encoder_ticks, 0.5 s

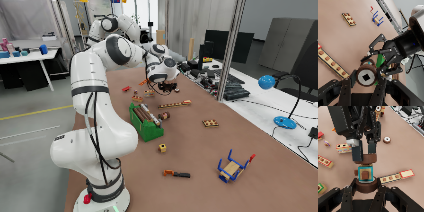R joints -96 -39 138 -100 78 148 -76, 503 65 166, 21 55 -81, 94 -34 1, 52. L joints -13 25 -11 -107 -60 119 64, 522 117 206, -23 -79 -57, -65 -31 69, 52. Camera 53 -936 716, 30 79 -53, 93 -36 0
960,1604,3619,915,2935,3735,1183,52,1904,2330,1919,828,1364,3402,2781,52

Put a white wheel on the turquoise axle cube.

961,1603,3619,935,2935,3731,1188,11,1893,2369,1919,878,1409,3353,2737,11
